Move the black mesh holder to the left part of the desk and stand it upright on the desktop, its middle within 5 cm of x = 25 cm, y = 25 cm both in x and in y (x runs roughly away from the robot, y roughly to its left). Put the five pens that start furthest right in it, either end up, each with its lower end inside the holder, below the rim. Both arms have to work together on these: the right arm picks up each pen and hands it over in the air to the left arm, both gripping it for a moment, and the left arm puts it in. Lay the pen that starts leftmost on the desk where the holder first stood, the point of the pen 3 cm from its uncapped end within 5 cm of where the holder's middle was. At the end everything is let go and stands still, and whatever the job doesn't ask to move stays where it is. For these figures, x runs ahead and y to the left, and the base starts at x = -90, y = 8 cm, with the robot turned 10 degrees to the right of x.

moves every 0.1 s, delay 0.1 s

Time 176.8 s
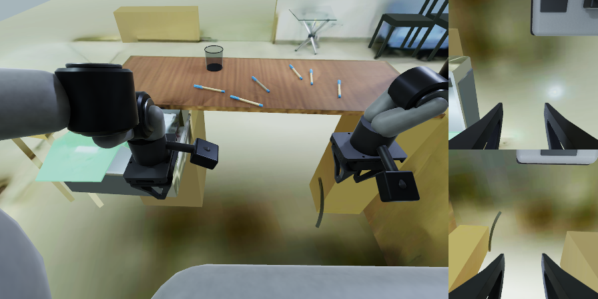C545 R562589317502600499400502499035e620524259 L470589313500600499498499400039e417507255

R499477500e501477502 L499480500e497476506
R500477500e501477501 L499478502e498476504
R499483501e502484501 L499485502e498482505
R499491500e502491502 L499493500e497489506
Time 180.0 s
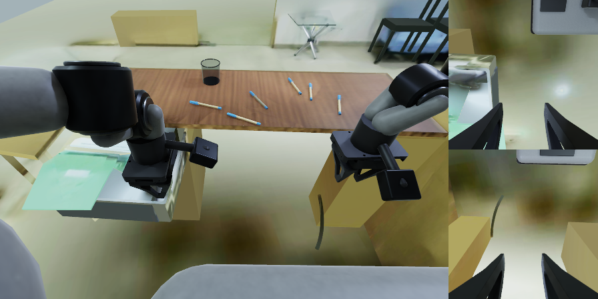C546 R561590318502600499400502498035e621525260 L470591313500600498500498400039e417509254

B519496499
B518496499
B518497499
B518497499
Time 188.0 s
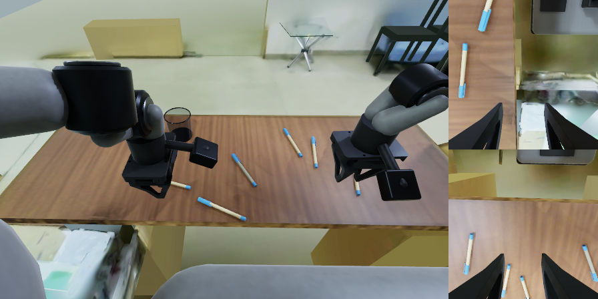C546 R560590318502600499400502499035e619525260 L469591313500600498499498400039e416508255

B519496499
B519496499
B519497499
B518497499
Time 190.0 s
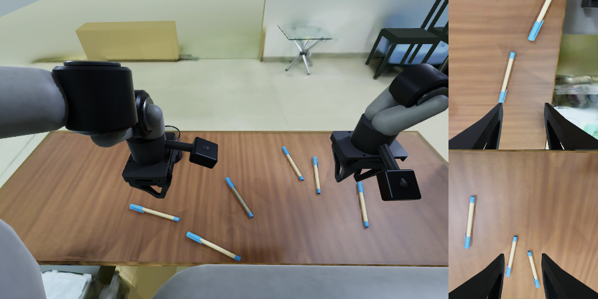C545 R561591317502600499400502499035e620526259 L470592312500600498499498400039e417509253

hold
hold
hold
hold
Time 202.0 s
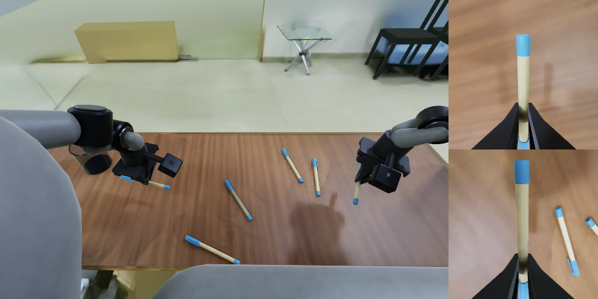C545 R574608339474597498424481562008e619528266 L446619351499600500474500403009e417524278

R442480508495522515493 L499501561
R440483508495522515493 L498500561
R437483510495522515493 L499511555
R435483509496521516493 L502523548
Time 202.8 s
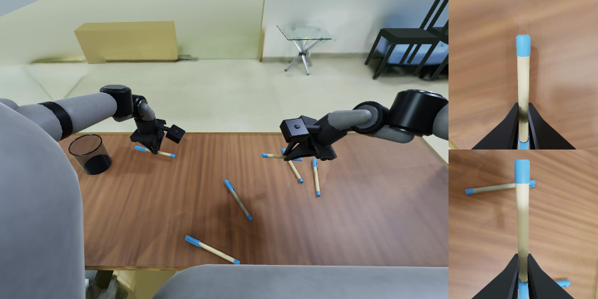C545 R530598347442580513485473595008e615536274 L443632379501600498473498404009e429542297

R454487505497513511493 L504502503
R466490502499508507493 L501497504
R483494501499503503493 L503497503501501500528
R492496498e497496504 L503497503501501500528
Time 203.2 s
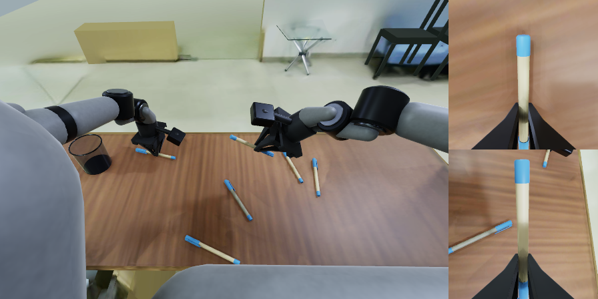C545 R516594349436574520501474597008e612543280 L443632380500600499473499404022e430544298

R498498498e499493501 L503497502501501500523
R499497499 L502497502501501500505
R499496502 L501497502
R499497501 L501498502
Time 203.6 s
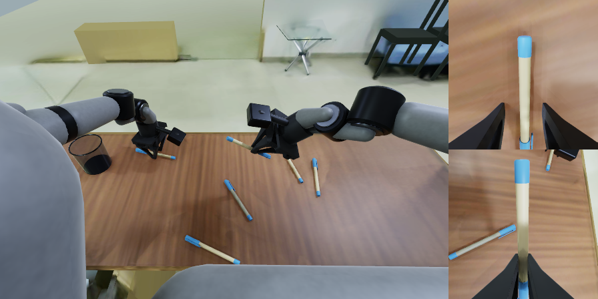C545 R516595348436574519500475597008e612542281 L443632380500600499473499404035e430544298

R500498501 L501498501
R499498500 L501488501
L501477500
L505456498501499493500
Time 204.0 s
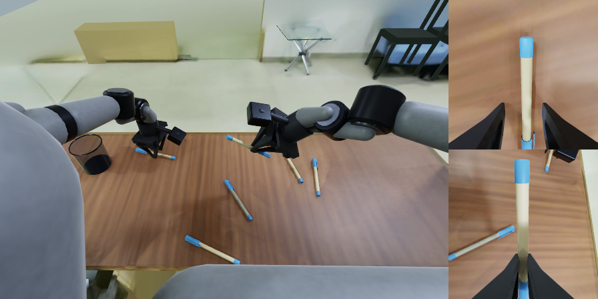C545 R515594349436574519500475597008e612542281 L444629380501600500471500404035e429541296

L507442494502497487500
Re499489501 L516441485502496483500
Re499488501 L526445479503496481500
R501497502 L538456472503497481500
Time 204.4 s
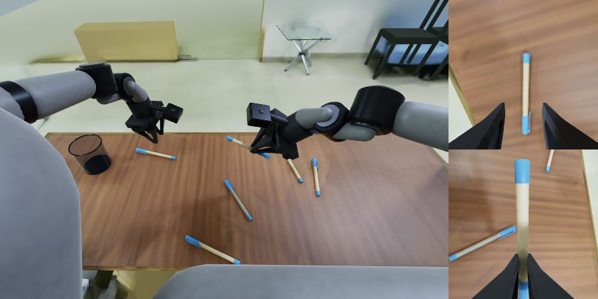C545 R515595348436574519500476597008e611541281 L453607375524597504476510403035e422531289

R500497502 L542465468502496481500
L545470465501496480500
L544471466502496480500
Re499490500 L545470467502496480500
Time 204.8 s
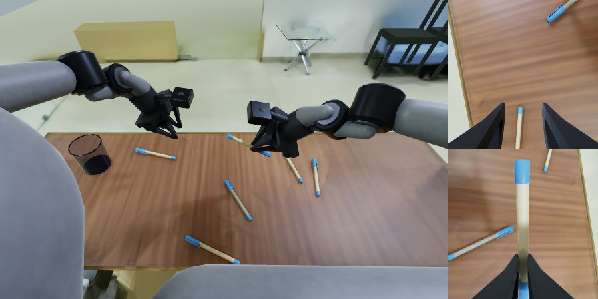C545 R515594348435574519500475597008e611539282 L475592361554584509485520403035e416522277

Re499489501 L546470466502496480500
R501498502 L545471467502496481500
R500497501 L544471468502497481500
L534478476501498486500
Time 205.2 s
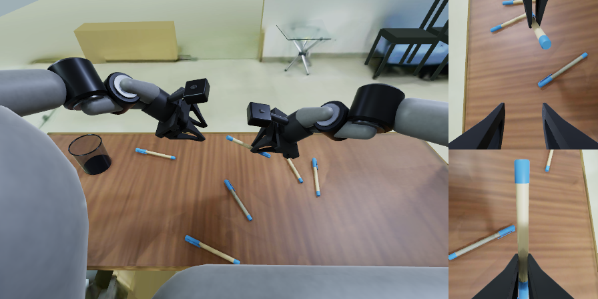C545 R515594348436574519500475597008e611537282 L494581348574566514495525403035e414518269

L524485482500498491500
L511492491500499496500
L502497497
hold
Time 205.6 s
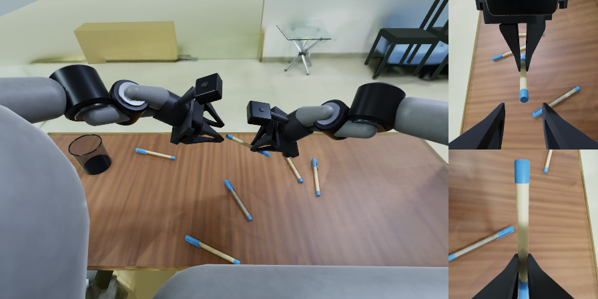C545 R515594349435574519500475597008e611537282 L498578345577562515498526403035e413517267

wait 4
L502501499
L504504500
L508509501
L511513502
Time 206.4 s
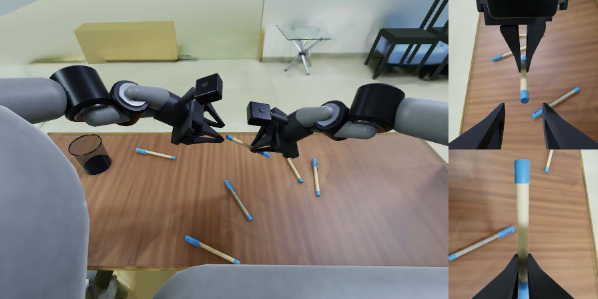C545 R515594348435574519500475597008e611537282 L499578345578561515498526404035e413518268

L514517502
L514516504
L511512503
L507509502
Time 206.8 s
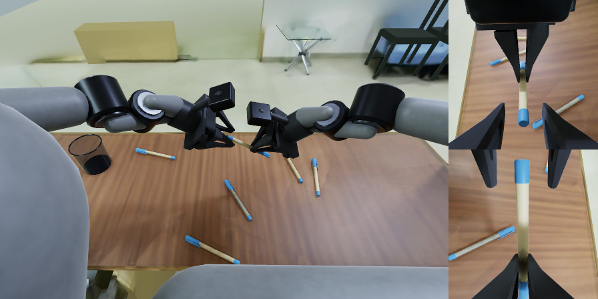C545 R515594348435574519500475597008e611537282 L505583345578561514497526403035e414521273

L502506502
L500504501
L499503501500499501465
L499503501500499501465
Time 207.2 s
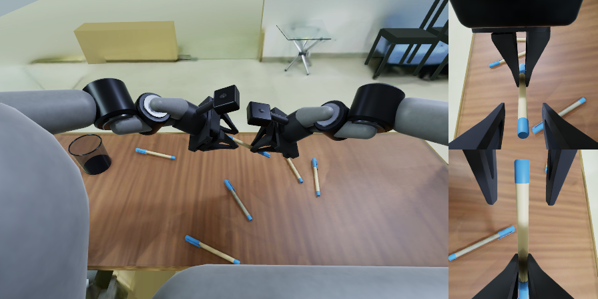C545 R515594348435574519500475597008e611537282 L506584346578561515498526403022e414522274

L499502500500500501479
L499502500500500501493
L499502500500500501493
L499502500500500501493
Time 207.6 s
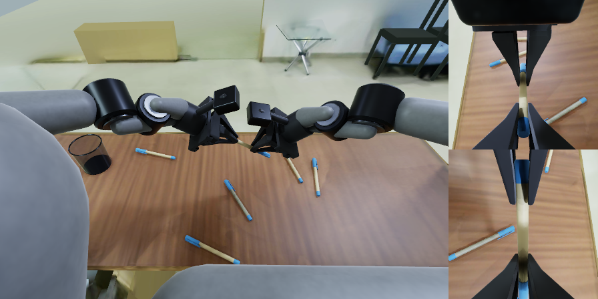C545 R515594349435574519500475597008e611537282 L506584346578561515498526404008e414523274

hold
hold
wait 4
R500499501500500500529
R500499501500500500529
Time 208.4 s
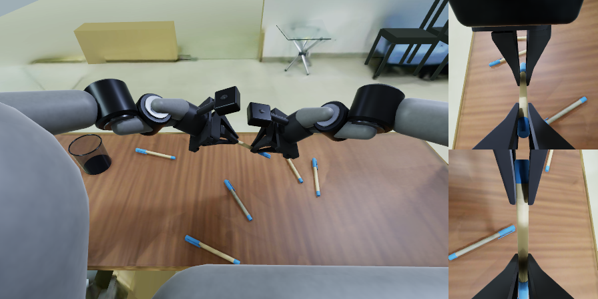C545 R515594348436574519500475597012e611537282 L506585346577562515497526404008e414523274

R500499500501500500523
R500499500501500500506 L501496500
L501496501
L502496500
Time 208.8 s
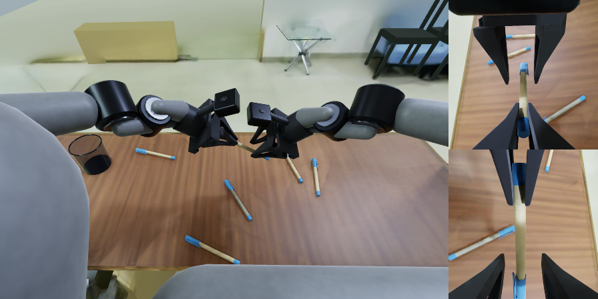C545 R516594348435574519500475597035e612535280 L505585345577562515498526403008e414521272

L501497501
R509493499 L491491499
R518487497500499499500 L482486498
R533491500502489493500 L461481499500498504493
R541497502504479487500 L448478502500497508493
R546510509506476483500 L436481507501497510493
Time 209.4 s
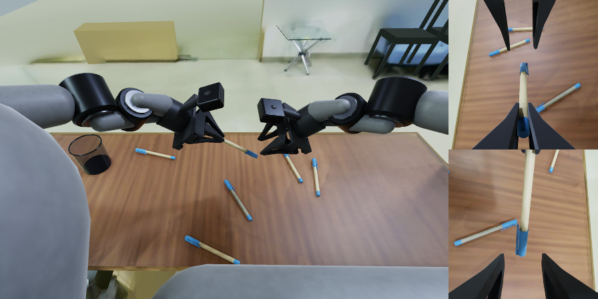C545 R527592348440579510478471593035e613532278 L490579346572568516497525403008e413516265

R544516511506475482500 L435487510501497509493
R539520509506474483500 L430495512500496510493
R535520509506473484500 L432497511500497511493
R535522509505473483500 L434496512501498511493
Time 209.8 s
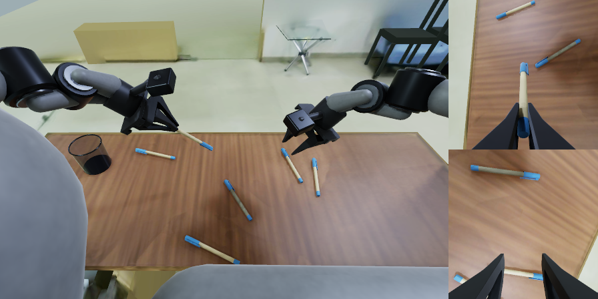C545 R544599353459591500438473574035e612532279 L463577351561577519498525403008e413510259

R534523509505474483500 L434497512501497510493
R533521509505474483500 L434498512500497510493
R534521510505473483500 L434500511499497511493
R534521511505474484500 L435499512500498511493
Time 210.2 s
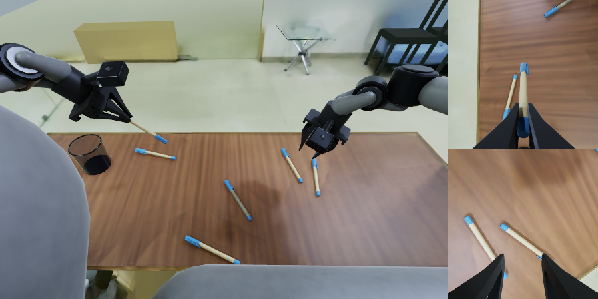C545 R556606356481598496413484547035e610536284 L438576356549584522499526403008e413510258

R532520510505475485500 L436499511500498510493
R525517507504481488500 L437501511499498509493
R519513506503487491500 L437501511499498510493
R509506503501494496500 L440501512499498509493
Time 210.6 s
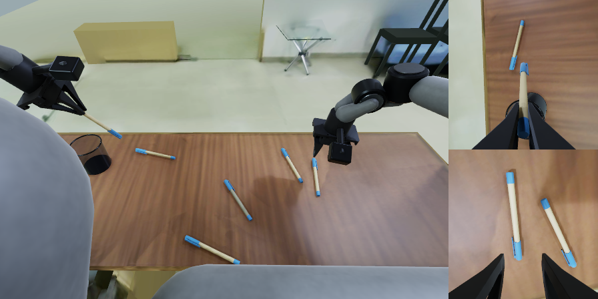C545 R568613359499600500402499519035e607540288 L407575362534591525499526404008e412514264

R503502501 L443502511499498509493
L457503508499499506493
L472504506499500503493
L489503504
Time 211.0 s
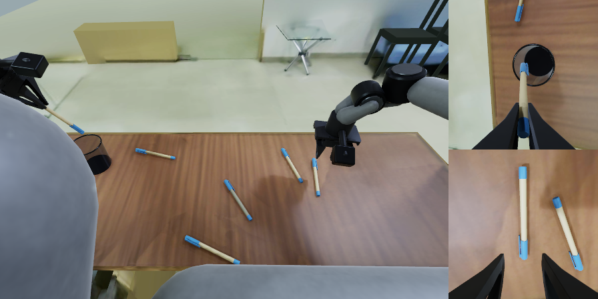C545 R568614359500600500402500519035e607541289 L391575365526593525499526403008e412518269

L499503502
L501502499
L502500500
hold
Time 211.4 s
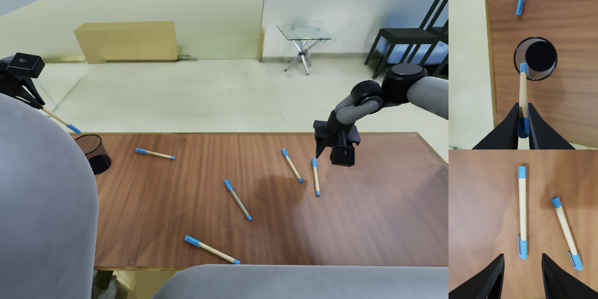C545 R568614359500600500402500519035e606542289 L390575365526593525499526403008e412520272

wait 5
R500508501 L500507500
R500517502 L501515500
R500531501500498499500 L501530501
R499538500 L502541502
R498534499 L503548501
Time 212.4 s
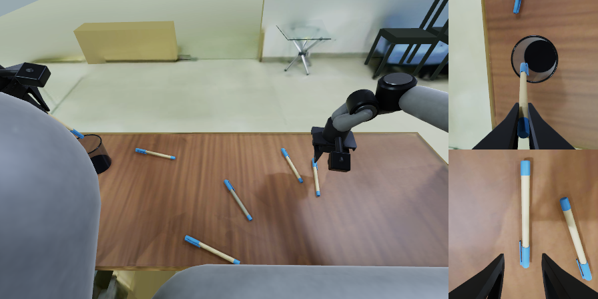C545 R569624360501600500402501518035e605547290 L391584366526593525498527404008e412523273

R498527499 L502548500
R498516501 L501535500
R499509501 L501525500
R499504501 L500515501
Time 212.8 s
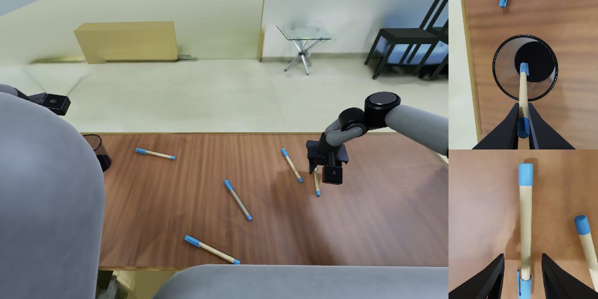C545 R568632360501600499402501518035e603553291 L392600366526594524498525403008e412529276

R500502501 L499511501
R500503500 L500505501
R500503500 L499501501
R500501500500500500465 L499498502501499500519
